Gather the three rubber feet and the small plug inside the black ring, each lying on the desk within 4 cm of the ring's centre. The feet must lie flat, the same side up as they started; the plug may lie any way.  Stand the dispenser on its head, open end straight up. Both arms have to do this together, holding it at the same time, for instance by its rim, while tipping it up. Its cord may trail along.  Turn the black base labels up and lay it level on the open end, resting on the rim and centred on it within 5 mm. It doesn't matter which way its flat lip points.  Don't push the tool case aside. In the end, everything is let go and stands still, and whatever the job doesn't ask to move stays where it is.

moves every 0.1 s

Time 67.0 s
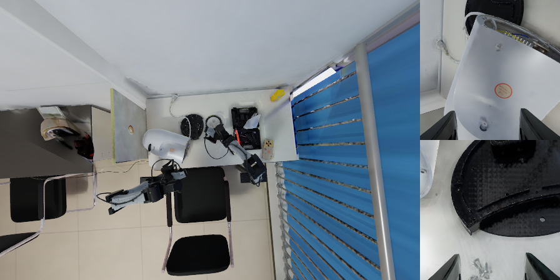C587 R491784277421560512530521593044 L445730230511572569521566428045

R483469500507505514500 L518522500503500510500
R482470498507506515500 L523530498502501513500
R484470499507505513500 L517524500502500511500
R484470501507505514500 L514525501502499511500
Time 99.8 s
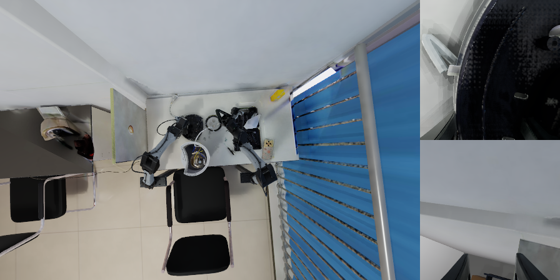C587 R512705305435465568475594525032 L444796291497597522600501507042

L507462510503496494500
L509460511503493489500
L511455511503491485500
L512452513504491484500
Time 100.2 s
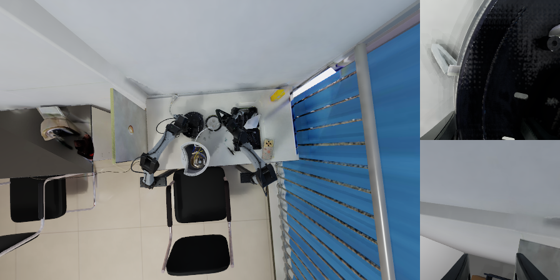C587 R512705305435465568475594525032 L446789294502597522599495512042

L517446518506489479500
L519443519506487476500
L521440521506486472500
L523437523506485470500
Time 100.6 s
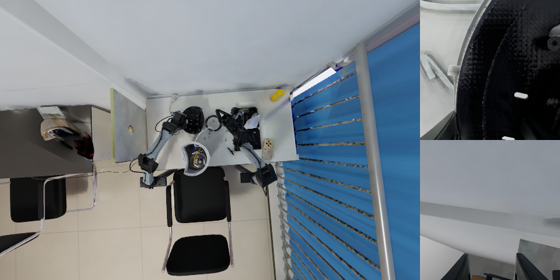C587 R512705305435465568475594525032 L449780299515596525595479525042

L524435523506486469500
L525434523507487468500
L527431521507488467500
L527428520508489466500
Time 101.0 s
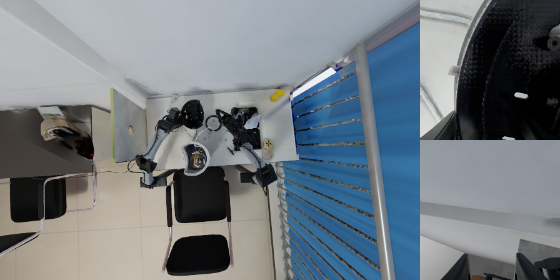C587 R512705305435465568475594525032 L453771303533591527582459539042

L529421519509491465500
L524429516510495472500
L525425514510496472500
L521433512510498477500
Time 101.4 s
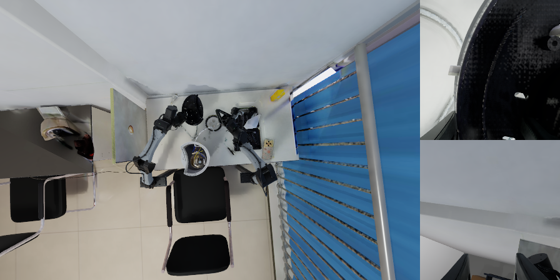C587 R512705305435465568475594525032 L458761306548582531568443546042

L522428508510498475500
L523421506511499473500
L520427505512499477500
L518429504512500478500
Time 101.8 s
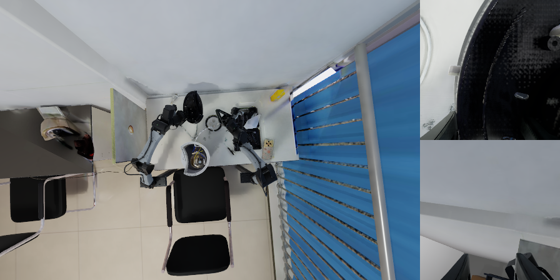C587 R512705305435465568475594525032 L462751307559574534557433548042

L520430499511501478500
L523428493510502476500
L525424489510503475500
L521432491510504479500
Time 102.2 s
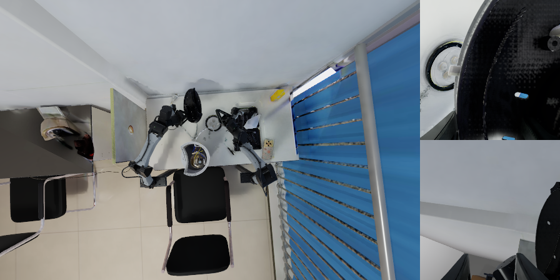C587 R512705305435465568475594525032 L465741305568564536545425549042

L523429489511505478500
L526429485511505477500
L529424480511506476500
L525431483511506479500
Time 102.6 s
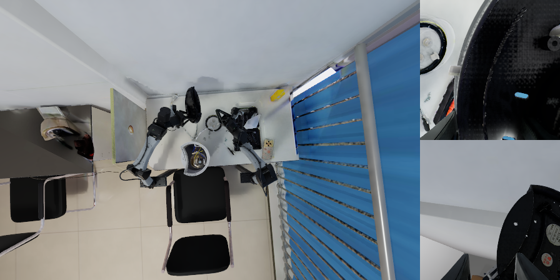C587 R512705305435465568475594525032 L470732303576555536534420549042

L520438487512506483500
L519437487512505481500
L521433484511505479500
L525424480512505476500
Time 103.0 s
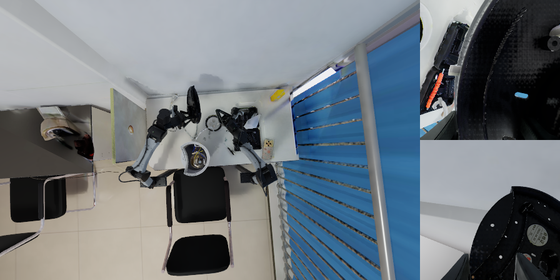C587 R512705305435465568475594525032 L474726301581546536525417549042

R500500500501500500495 L522428482513506479500
R496499502501500500495 L521423481514506477500
R492497503 L521421481513505475500
R492497503 L516431483512505478500
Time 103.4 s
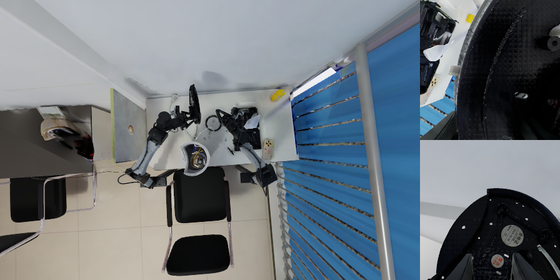C587 R511705305435465568475594525028 L479716299587533537513413548042

R490496504 L516432482513505479500
R481495508 L515429481513505478500
R473494512 L515424479513505476500
R475499512 L512430479513505479500
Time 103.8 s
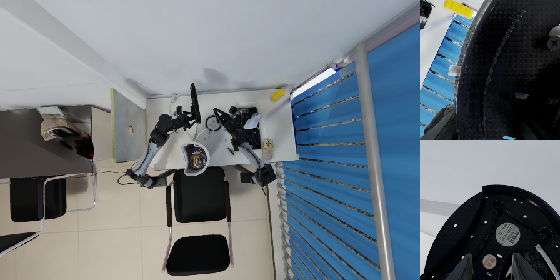C587 R507700306436462566472592527028 L484709297590522537501413549042

R473505515 L509433478514506481500
R473507517499501497500 L505437479514505484500
R476506516500501497500 L503443481513505486500
R477506513500501497500 L502448481513505488500
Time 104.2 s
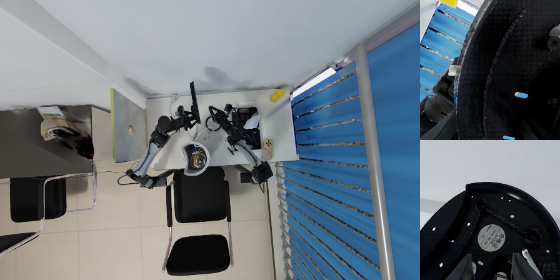C587 R501699308435462566472592527028 L485704297592514537494413548042

R479506512500501497500 L502451481513504490500
R479505512500501497500 L501453481514504491500
R480506511500501497500 L501454481514504491500
R483509510499501497500 L500454482514504491500
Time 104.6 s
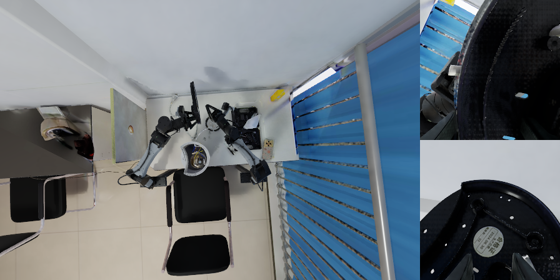C587 R497697310436461566472592527028 L486703296592513536494413548042

R484510510499501497500 L500455483513504491500
R484510510499501497500 L499456482513504492500
R483509510500501497500 L499456482513504492500
R483509510 L499456482513504492500
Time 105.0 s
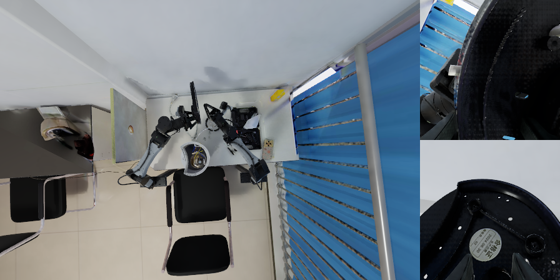C587 R494696311436462566473592527028 L486703296592513536493413548042

R486509509 L499456482513504492500
R489510508 L499456482513504492500
R491510507 L499456482514504492500
R491510506 L499456482514504492500
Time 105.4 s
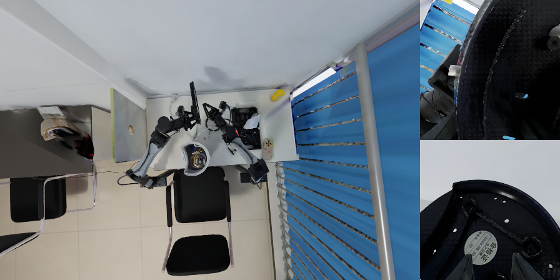C587 R493696312436462567473592527028 L486701296593512536493412547042

R491510506 L500459484513504492500
R493510505 L501466487511503493500
R494508504 L501471489510503494500
R495506503 L501473489509503495500
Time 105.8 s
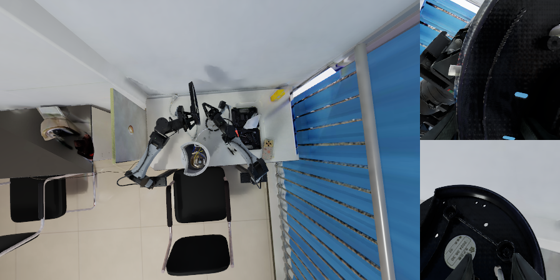C587 R493697312436463567474593527028 L486698295593509536492411545042

R495506503 L501473490509502495500
R495506503 L501473490509502495500
R495506503 L501473490509502495500
R495506503 L501473490509502495500
R495505503 L501473490509502495500
R496503501 L500474491509502495500
R498501500 L499477493508502496500
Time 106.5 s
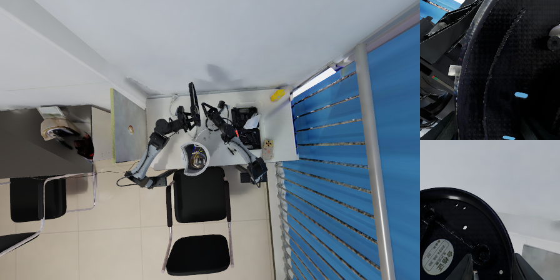C587 R491699313435464567475593527028 L486695293594506535490410542042

L499484496506501497500
L499492499504501498500
L500495500503500499500
L500496500
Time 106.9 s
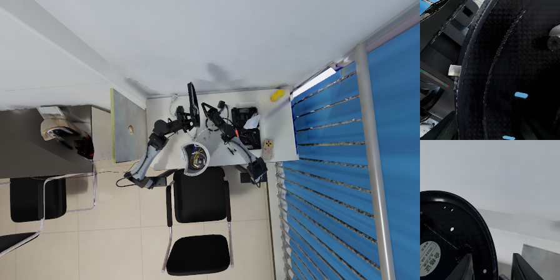C587 R491699313435464567475593527028 L486693292594503534489409540042

L500497500
L499497500
L499497500
L500497500
L500497500
L500497500
L499496500
R496499503500499501500 L500497500
R491498506500497503500 L500497500
R487497507500497503500 L500497500
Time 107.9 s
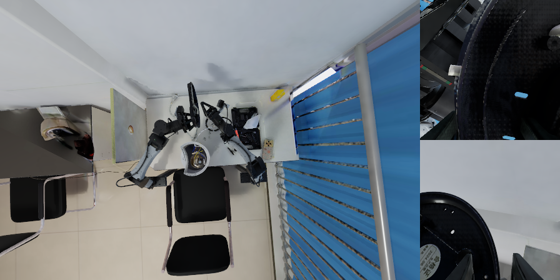C587 R490698314435462566474592528028 L486692292594503534489409539042

R486498505499497502500 L499497500
R487498502498497502500 L499497500
R489498502498497501500 L499497500
R492500502497498501500 L499497500
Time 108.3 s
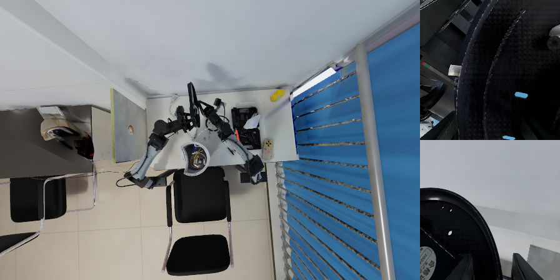C587 R486696315435460564472592529028 L486692292594503534489409539042

R493502504497498501500 L499497500
R492503504497499500500 L499497500
R491503504497499500500 L499497500
R493503503497499500500 L499498500
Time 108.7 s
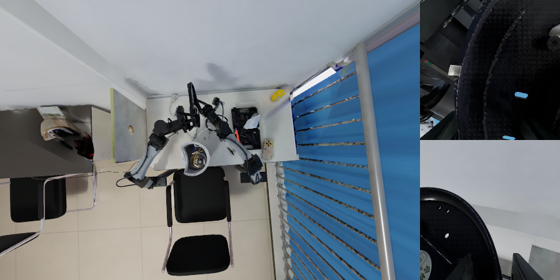C587 R484695316435460564472591529028 L486692292594503534489409539042

R495504502497499500500 L500498500
R498505502497499500500
R499505502497499500473
R499505502497499500473
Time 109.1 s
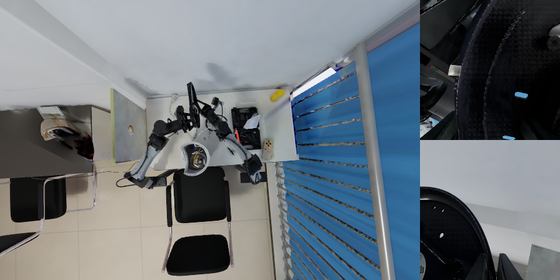C587 R483695316434460564472592529008 L486691292594502534488408538041

R499504502497499500490
R500504502497500500494 L500502501
R500504502497500500495 L500502501
R500504502497500500495 L500502501
R500504502497500500495 L500502501
R500504503497500500495 L500502501
R500504502497500500495 L500502501
R500504502 L500502501
R500504502 L500502501
R500503502 L500502501
R500504502497500500495 L500502501
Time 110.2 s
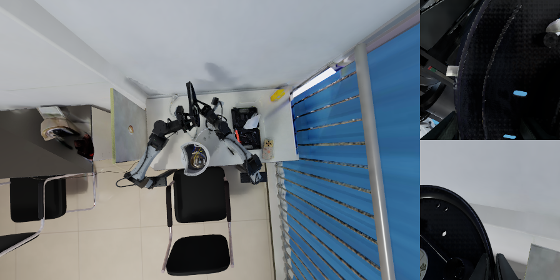C587 R483696316434460564472592528006 L486691292594502534488408538041

R501503502 L500502501
R501503502
R501503502
R501503502
R501503502
R501502502
R501502502
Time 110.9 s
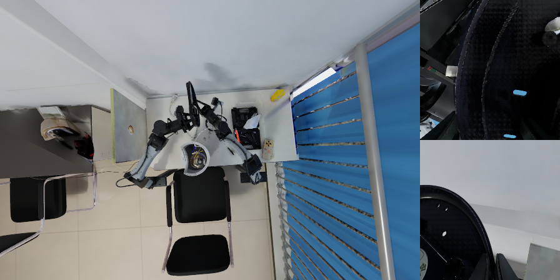C587 R482696316434461564472592527006 L486691292594502534488408538041

R501501502
R502501502
R502501501
R502501502
R502500501
R502500501
R502500502
R502500502
R502500501
R502500502
R502501502
R502500502 L501500500500500500536
